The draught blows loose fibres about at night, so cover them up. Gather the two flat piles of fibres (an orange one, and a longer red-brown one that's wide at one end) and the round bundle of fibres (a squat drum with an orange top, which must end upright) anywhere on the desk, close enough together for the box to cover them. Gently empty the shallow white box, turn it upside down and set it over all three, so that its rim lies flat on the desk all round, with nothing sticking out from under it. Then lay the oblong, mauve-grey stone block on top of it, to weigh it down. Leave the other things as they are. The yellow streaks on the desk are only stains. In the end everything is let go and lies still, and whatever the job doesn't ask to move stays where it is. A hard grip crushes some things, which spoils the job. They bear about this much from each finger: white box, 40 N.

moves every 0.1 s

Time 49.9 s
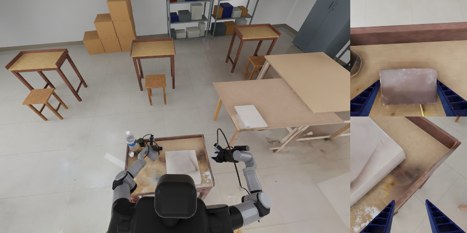C552 R572792382448575542563500578051e604733289 L447823415496579561600500506090e421747318

L502476502501504500490
L504476502501505500490
L503485502
L502492503
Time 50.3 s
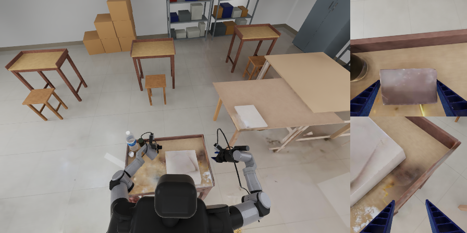C552 R572792382448575542563500578051e604733289 L447815415498579561600501502090e416745318

L502497502
L501497502
L501497502
L501497502
L501497502
L501498501
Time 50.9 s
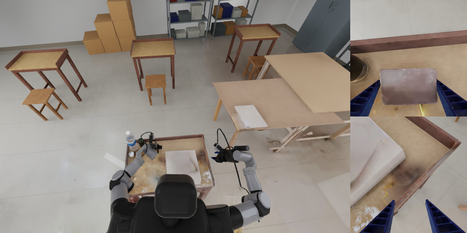C552 R572792382448575542563500578051e604733289 L447815415499579561600500502090e416745318

hold
hold
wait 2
L502491499500502500490
L504482497500504500490
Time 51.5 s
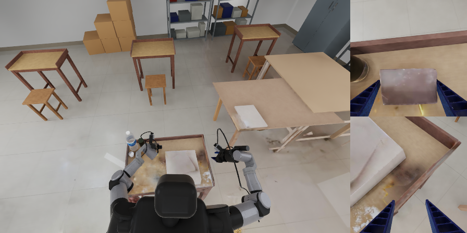C552 R572792382448575542563500578051e604733289 L448813415499579561600501501090e416745318

L517470489500508499490
L529464480500511499490
L534475478501511499490
L532490478501509500490
